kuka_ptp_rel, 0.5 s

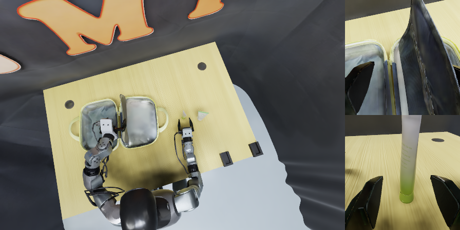R joints -15 -15 -4 12 18 -7 -2, 359 -253 63, 98 -14 -10, -15 -99 -1, 55. L joints -81 47 -25 8 -94 65 39, 420 93 231, 79 -28 -55, -32 -95 1, 82. Camera 193 -139 1057, 21 -5 -98, -26 -97 0

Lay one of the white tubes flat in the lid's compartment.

R: PTP_REL {A1 -9.17, A2 0.28, A3 -1.25, A4 14.72, A5 -0.89, A6 -6.10, A7 1.11}
R: GRIP(30.9)
L: PTP_REL {A1 -0.15, A2 1.88, A3 -0.16, A4 0.88, A5 2.17, A6 0.32, A7 -4.41}
L: GRIP(81.7)
